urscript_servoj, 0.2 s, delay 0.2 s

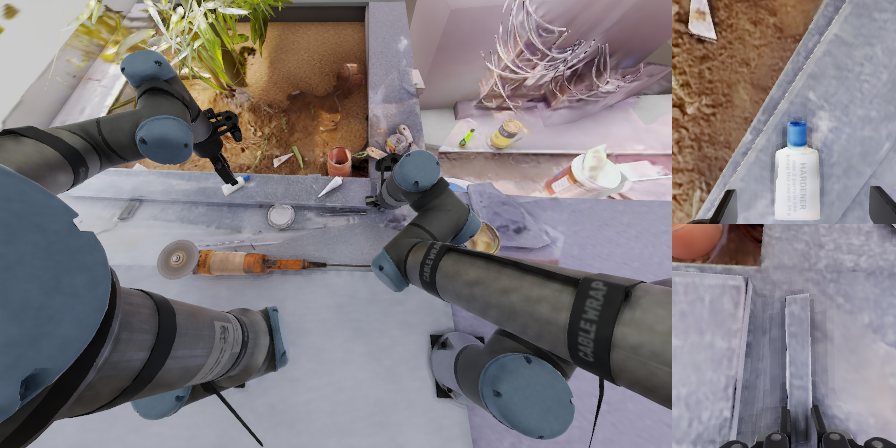R joints -45 -99 -136 -23 80 39, 437 -125 21, 26 2 -97, 7 -100 0, 16. L joints -69 -98 -116 -56 90 78, 496 352 97, 0 0 -100, -84 -54 0, 87. Camera 116 4 648, 37 3 -93, 3 -100 -2
servoj([-0.7898, -1.7251, -2.3823, -0.4092, 1.4029, 0.6813]) # right
rq_move(208) # right
servoj([-1.2082, -1.7020, -2.0317, -0.9799, 1.5750, 1.3625]) # left
rq_move(1) # left

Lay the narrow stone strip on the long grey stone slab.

servoj([-0.7900, -1.6970, -2.3742, -0.4454, 1.4028, 0.6810]) # right
rq_move(255) # right
